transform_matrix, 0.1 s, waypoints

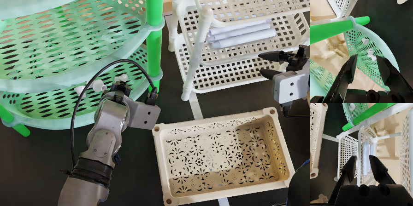R 326 -92 240, 65 57 -51, 61 2 79, 30. L 354 210 166, 62 -12 -78, -64 49 -59, 43. Camera 41 207 848, 37 -9 -92, -22 -98 1
right matrix: -0.458 0.609 0.647 0.326 0.824 0.019 0.566 -0.092 0.332 0.793 -0.511 0.240; gripper: 0.030
left matrix: -0.455 -0.640 0.619 0.354 -0.861 0.493 -0.122 0.210 -0.228 -0.589 -0.775 0.166; gripper: 0.043

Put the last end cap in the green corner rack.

right matrix: -0.458 0.607 0.650 0.327 0.826 0.020 0.563 -0.092 0.329 0.795 -0.510 0.240; gripper: 0.031
left matrix: -0.447 -0.628 0.637 0.356 -0.862 0.493 -0.118 0.211 -0.240 -0.602 -0.762 0.169
